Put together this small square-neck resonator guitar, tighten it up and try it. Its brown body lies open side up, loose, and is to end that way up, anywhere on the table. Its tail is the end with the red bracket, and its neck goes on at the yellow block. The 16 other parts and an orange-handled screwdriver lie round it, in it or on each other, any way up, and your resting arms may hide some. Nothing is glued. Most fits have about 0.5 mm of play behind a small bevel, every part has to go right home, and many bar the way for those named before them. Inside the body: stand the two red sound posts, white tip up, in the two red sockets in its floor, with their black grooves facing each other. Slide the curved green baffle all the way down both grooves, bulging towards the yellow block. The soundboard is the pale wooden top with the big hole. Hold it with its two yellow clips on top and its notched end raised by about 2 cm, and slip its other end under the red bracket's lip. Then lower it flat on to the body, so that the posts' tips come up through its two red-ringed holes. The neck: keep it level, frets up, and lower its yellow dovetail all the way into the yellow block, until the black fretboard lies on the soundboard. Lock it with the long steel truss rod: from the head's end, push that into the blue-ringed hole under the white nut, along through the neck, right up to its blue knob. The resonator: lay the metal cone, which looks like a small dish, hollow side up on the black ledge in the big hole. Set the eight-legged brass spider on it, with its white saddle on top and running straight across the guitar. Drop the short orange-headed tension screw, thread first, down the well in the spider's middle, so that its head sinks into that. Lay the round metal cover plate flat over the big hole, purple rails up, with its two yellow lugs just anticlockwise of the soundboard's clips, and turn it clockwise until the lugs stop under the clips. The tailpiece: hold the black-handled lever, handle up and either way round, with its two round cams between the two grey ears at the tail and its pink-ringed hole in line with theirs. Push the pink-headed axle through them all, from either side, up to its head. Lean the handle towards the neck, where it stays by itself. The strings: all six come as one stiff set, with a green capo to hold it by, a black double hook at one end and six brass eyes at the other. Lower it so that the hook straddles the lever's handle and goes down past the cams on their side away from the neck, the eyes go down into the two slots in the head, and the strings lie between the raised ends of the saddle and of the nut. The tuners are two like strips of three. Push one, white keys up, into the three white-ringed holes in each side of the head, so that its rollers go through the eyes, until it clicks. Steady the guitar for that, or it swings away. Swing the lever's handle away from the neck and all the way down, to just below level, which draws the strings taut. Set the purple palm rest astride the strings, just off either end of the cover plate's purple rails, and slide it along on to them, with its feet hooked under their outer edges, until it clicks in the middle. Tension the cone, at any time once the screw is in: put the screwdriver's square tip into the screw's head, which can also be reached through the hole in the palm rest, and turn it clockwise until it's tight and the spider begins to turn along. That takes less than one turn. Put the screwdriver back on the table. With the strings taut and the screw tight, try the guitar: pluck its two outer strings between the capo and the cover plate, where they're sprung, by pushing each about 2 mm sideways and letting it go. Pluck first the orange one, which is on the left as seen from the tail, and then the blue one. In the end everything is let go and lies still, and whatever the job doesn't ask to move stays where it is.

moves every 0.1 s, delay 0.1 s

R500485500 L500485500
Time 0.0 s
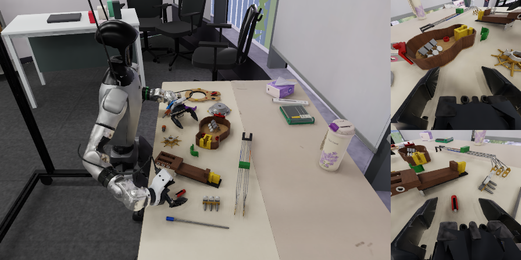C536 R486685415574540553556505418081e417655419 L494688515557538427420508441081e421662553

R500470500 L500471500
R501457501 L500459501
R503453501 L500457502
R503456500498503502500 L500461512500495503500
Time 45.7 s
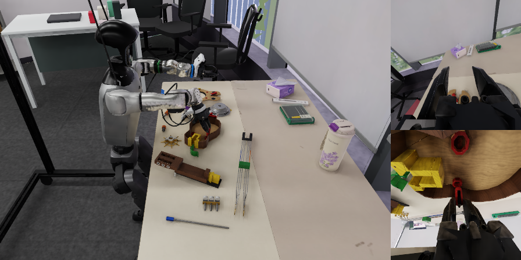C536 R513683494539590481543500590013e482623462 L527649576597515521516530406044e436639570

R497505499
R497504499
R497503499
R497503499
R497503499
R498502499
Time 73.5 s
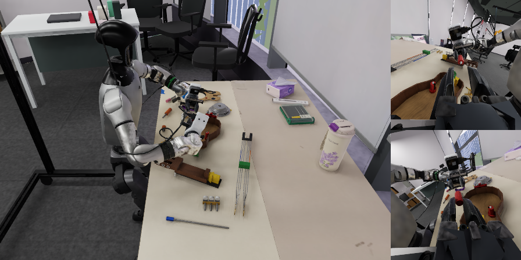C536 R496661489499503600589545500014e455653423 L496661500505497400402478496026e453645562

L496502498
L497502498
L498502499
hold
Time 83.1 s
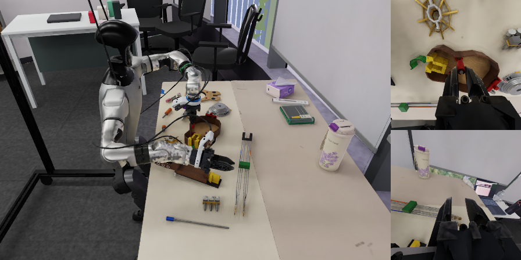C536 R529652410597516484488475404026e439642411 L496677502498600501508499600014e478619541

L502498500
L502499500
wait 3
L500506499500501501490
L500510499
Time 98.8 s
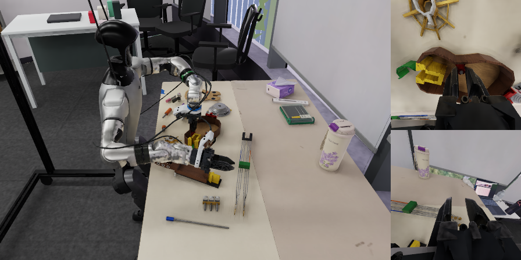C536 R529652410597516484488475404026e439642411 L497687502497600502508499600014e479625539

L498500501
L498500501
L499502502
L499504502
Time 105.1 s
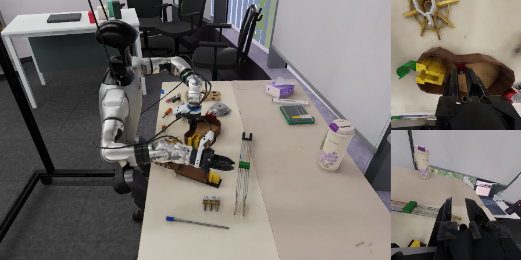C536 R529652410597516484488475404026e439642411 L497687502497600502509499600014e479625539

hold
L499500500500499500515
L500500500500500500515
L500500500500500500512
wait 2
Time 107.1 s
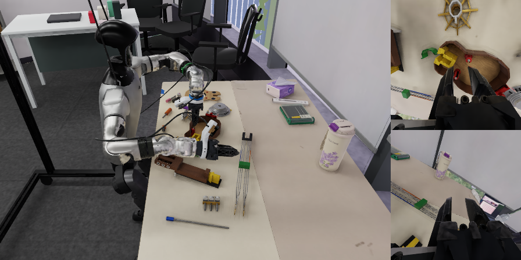C536 R533646422597520511520450416026e443635410 L498674497493597478489521597027e477621544

R499504518484485507500 L505477485481486505500
R498506517484485508500 L506476487481486504500
R496510515484485509500 L508474488481486504500
R494512514484485509500 L508473489481486504500
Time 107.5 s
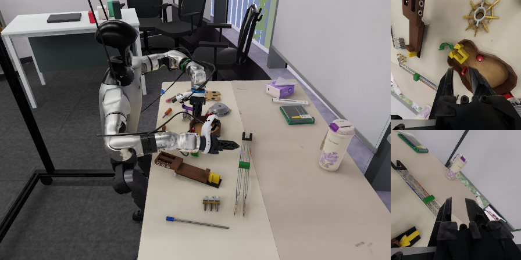C536 R532647429592531525540439432026e445631410 L501667493495590457472540587027e475620548

R492514513484486510500 L509472491481486504500
R492515513484486510500 L510472493481486504500
R490517512485486511500 L511471495481487504500
R489519512485486512500 L511470496481487504500
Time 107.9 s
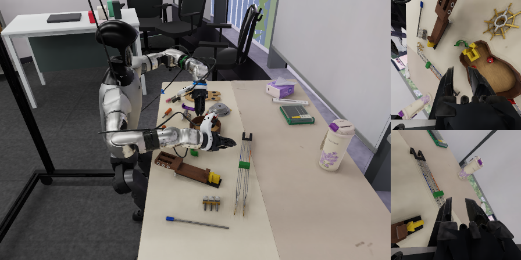C536 R530651435582546535558434452026e447629410 L504658491500579438456555571027e472620552

R487520511485486512500 L512470498480486504500
R487520511485486512500 L513470500480486504500e491505511
R485523512486486513500 L513470502481486503500
R485522514487485513500 L514468504481486503500
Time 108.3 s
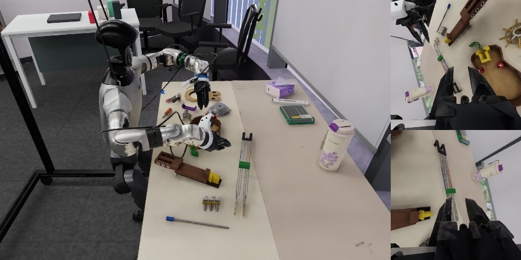C536 R525657439568563539573437475026e449628411 L508649491508564423443566549027e469621556

R484523516487485513500 L515467507481486502500
R483522516487485512500 L514469508481486503500
R483522516487485512500 L515471511481485503500
R482521517488484512500 L515472512481485503500
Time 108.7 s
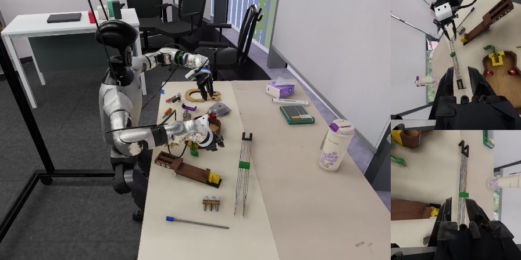C536 R520664445550577539584446498026e453629412 L514640495521547414434571523027e465621559

R482520518488483511500 L515473514481485503500
R481519519488483511500 L515473516482485502500
R482518520487483510500 L515475519482485502500
R482517519487483510500 L515477521482485502500
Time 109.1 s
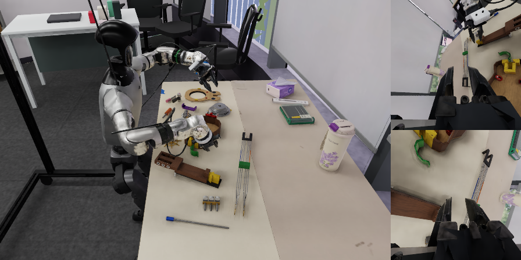C536 R513670452532588537588459523026e457630415 L519632501536530412430571496027e461621562

R482516518487483509500 L515479523483484502500
R481514518487482508500 L515480525483483503500
R481512518487481507500 L515483526484483503500
R482511517487481506500 L515486528484483503500
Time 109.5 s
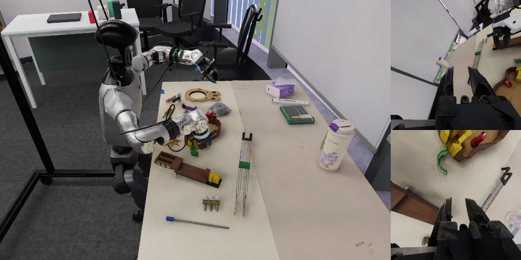C536 R507674459516595528584472547026e463632418 L525626509553515416431566469028e457621565

R483510516487482506500 L515489530485482502500
R483510515487482505500 L514491532485482502500
R483508514486481504500 L513495533486481503500
R483508512486481504500 L512497535487481503500
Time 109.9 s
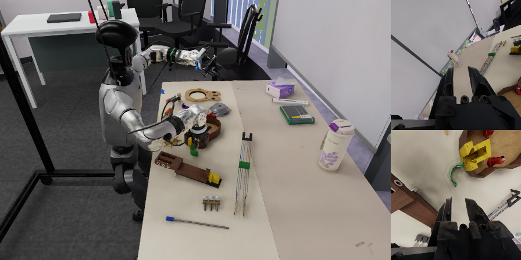C536 R501677465505599516572486568026e468632423 L530624520570504428439556444028e453622567

R484506511486481503500e516489515 L511501536488480503500e488504505
R485506510486481502500e516487515 L510503537489480504500e489505505
R488506505490488502500 L508504538490480503500
R490507503495494503500 L507503539491480502500
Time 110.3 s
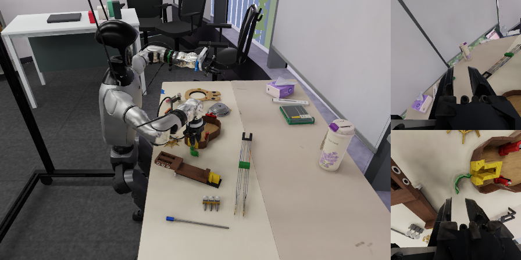C536 R497679468501600502556498583026e472630427 L533627533585500447452544424028e449622569

R497503500 L505509540492479503500
Re503488503 L503513540493479504500
Re504485503 L501508526495486502500
L499511526496486503500
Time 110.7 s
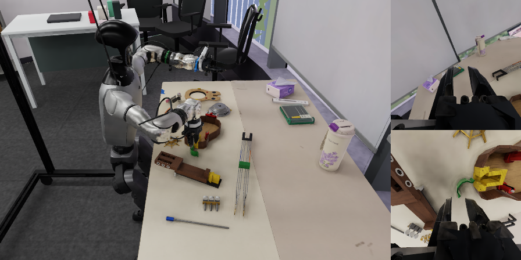C536 R497678468502600500554499584026e473628428 L535631546595500468470536412028e446622570

R497503499 L498515531496484504500
L497514526497487504500
R501498500 L496515527498486503500
R502498500e502488502 L493517531498484504500
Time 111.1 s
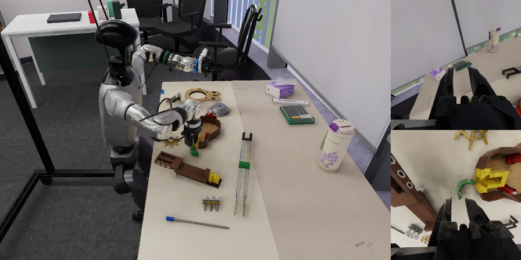C536 R496679468500600500555500584026e473626428 L534636555599503483483531407028e444622570

Re502487502 L494515527499486504500
L492515527499486503500
R498503499 L491516526499486504500
L489518527499486504500
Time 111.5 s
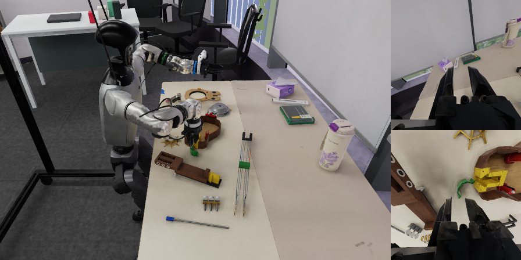C536 R496679468500600500555500584026e474624428 L531642564600508501498529404028e443622570

L493509517500491502500
L494508514500493502500
Re501491502 L494507514501493502500
Re501491502 L493509515501493502500
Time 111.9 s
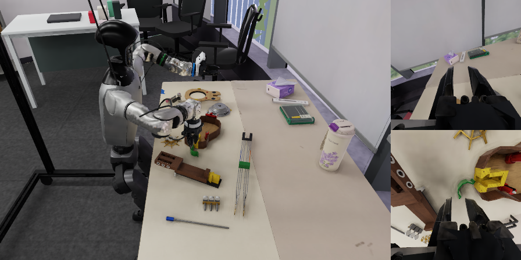C536 R496679468501600500555500584026e474623428 L529645570599511511507528404028e442622571

L493508512501494502500
R499502499 L494506510501495502500
L495505509501496502500
L495506509501496502500
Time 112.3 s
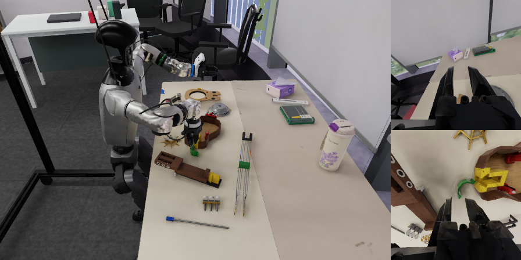C536 R496679468500600500555500584026e474622429 L528647573598512516512529405028e441622571

L495507510501495502500
L495506510501495502500
L496504507501497501500
L497503504
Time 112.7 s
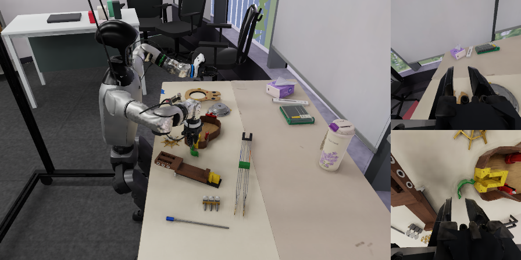C536 R496679468500600500555500584026e474621429 L527649575597513521516529406028e441622571

L498501503
L499501502
L499501502
L498501502
L499501502
hold
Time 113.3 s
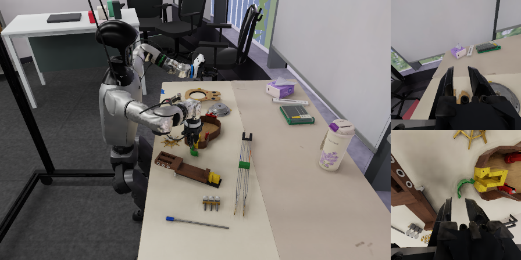C536 R496679468500600500555500584026e474621429 L526649576597514521516529406028e441622571

hold
hold
R500508501
R500515501
R500517501
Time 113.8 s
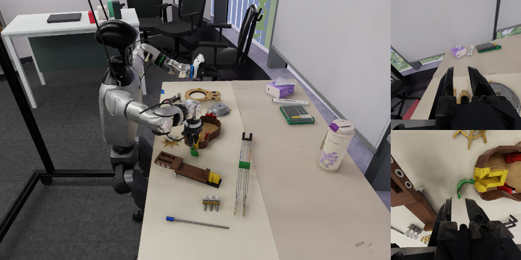C536 R496681468500600500555500583026e474622429 L526649576597514521517529406028e441622571

R501515500
R501513500
R500512500
R499511500
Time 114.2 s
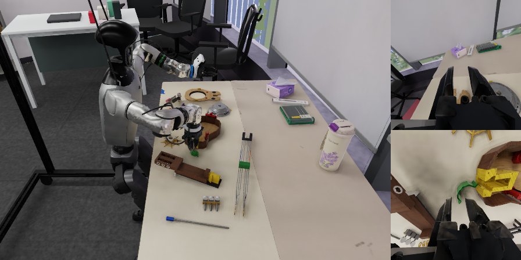C536 R496685468500600500555500583026e475624430 L526649576597514521517529406028e441622571

R499511500
R499511500
R500511500
R500507500
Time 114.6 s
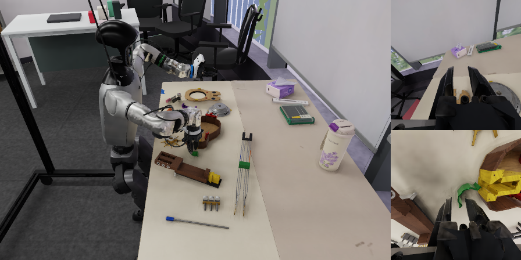C536 R496689468500600500555500583026e475626430 L526649576597514521517529406028e441622571

R500504500
R499502500
R499502500
R498502500
R499502500
R499502500
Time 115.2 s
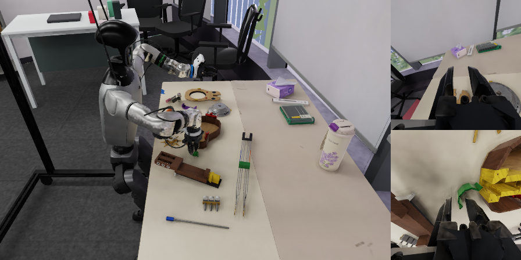C536 R497689468500600500555500583026e475626430 L526649576597514521517529406028e441622571

hold
hold
hold
hold
R500500500500501501474
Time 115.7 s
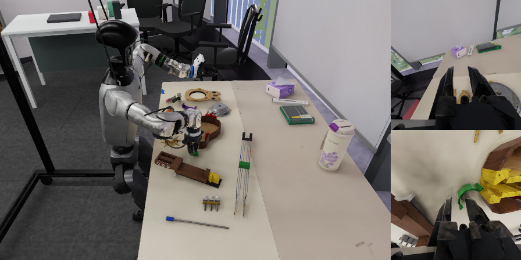C536 R496690468500600500555500583026e475627431 L526649576597514521517529406028e441622571

R500500500500501501474
R499500500500500501487
hold
hold
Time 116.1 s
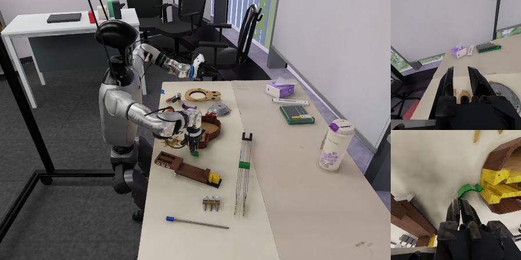C536 R496690468500600500555500583004e475626430 L526649576597514521517529406028e441622571

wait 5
R500487500
R500473500
R501464503501499499497
R501463506501497499497
R502471512501491499497
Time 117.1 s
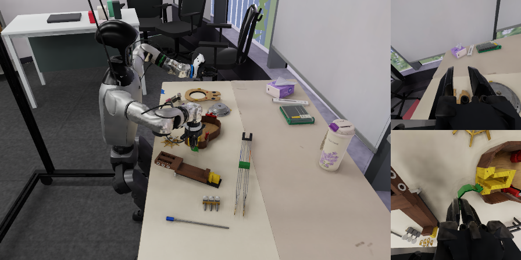C536 R496680469500600500555500584004e475622430 L526649576597514521517529406028e441622571

R504477517502486500497
R507484521502481500497
R509486523502480499497
R512489524501479498497
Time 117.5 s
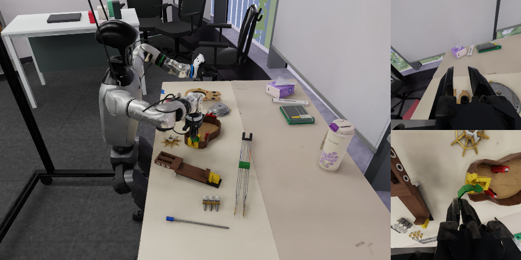C536 R498674475499600502537499593004e477620434 L526649576597514521517529406028e441622571

R513491524501479498497
R515494524501479497497e510493528
R516496523501479497497e509493530
R514501520499481497497
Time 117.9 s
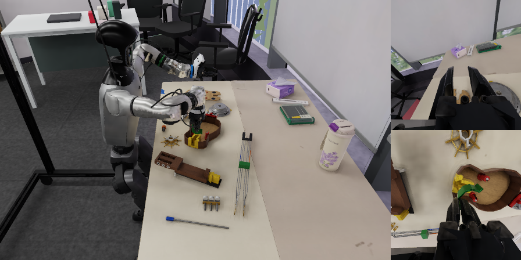C536 R502672484500600503511497599004e481619443 L526649576597514521517529406028e441622571

R511505516498484499497
R511504512498487498497
R509501506499493498497
R507501504499494498497
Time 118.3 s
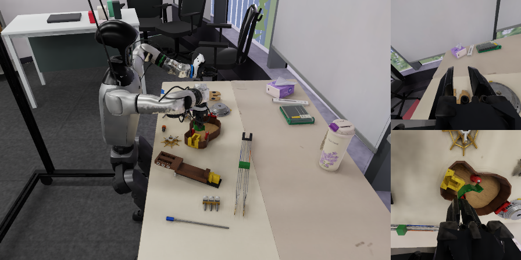C536 R504674489499600502494498600004e482620451 L526649576597514521517529406028e441622571

R505503504499494499497
R504504506498493499497
R504504505498494499497
R504505504498494499497
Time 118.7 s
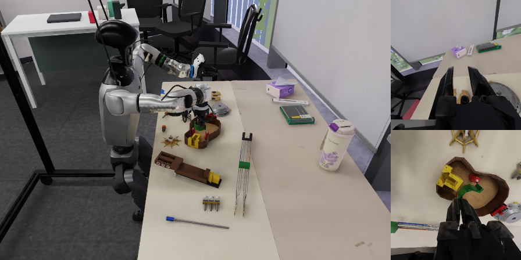C536 R504675492499600501486499599004e483621456 L526649576597514521517529406028e441622571

R504505504498494499497
R504504502498496499497
R503502499
R503501498
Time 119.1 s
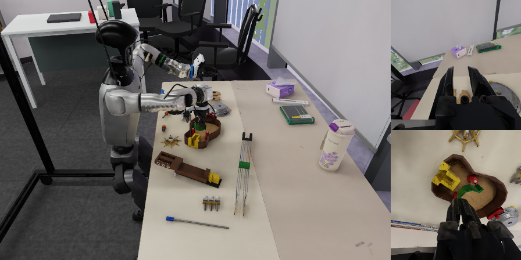C536 R505677493499600500481500598004e483622459 L526649576597514521517529406028e441622571

R502500498
R502500498
R502500498
R502500498
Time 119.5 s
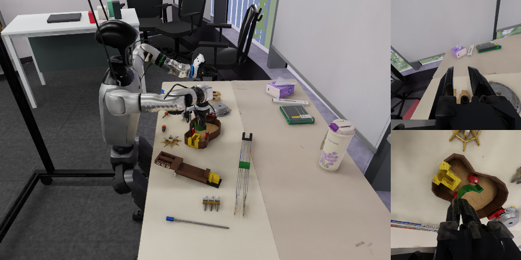C536 R505677493499600500481500598004e483622459 L526649576597514521517529406028e441622571

R502499499
hold
hold
hold
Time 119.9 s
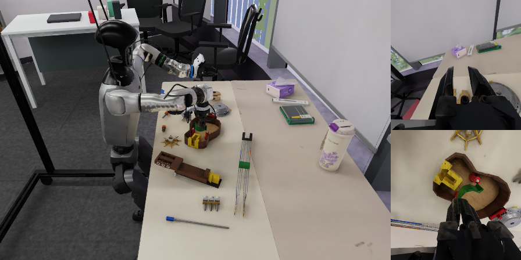C536 R505677493500600499481501598004e483622459 L526649576597514521517529406028e441622571

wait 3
R499503501
R499506501500498500497
R499507501
R499506500
R499504499
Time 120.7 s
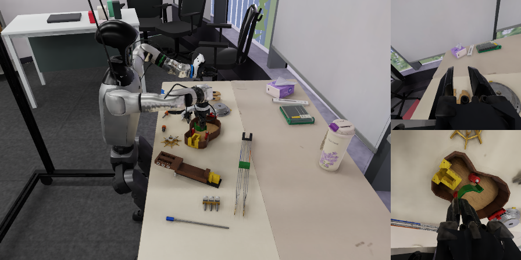C536 R506678493501600499479501598004e483622460 L526649576597514521517529406028e441622571

R499503499
R498503499
R498503500
R499503499
R500502499
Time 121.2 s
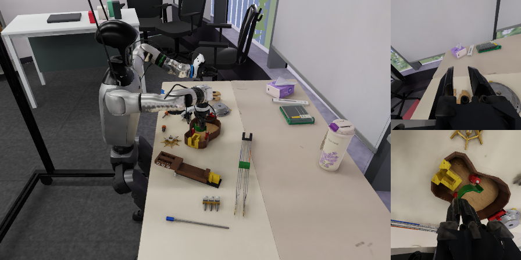C536 R505678493500600499479501598004e483623460 L526649576597514521517529406028e441622571

hold
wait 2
R499501500499499500497
R499501501
hold
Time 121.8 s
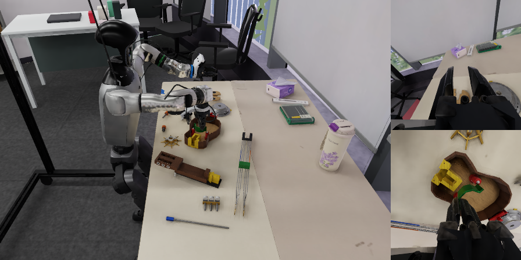C536 R505679493500600499478501598004e483623460 L526649576597514521517529406028e441622571

hold
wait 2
R500501500
R500502500
R500503500
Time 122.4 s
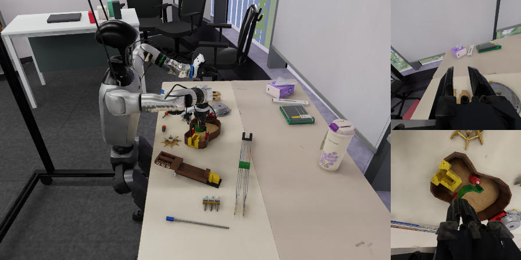C536 R505679493500600498478502598004e483623460 L526649576597514521517529406028e441622571

R500503500
R499503500
R499503500
R499505500
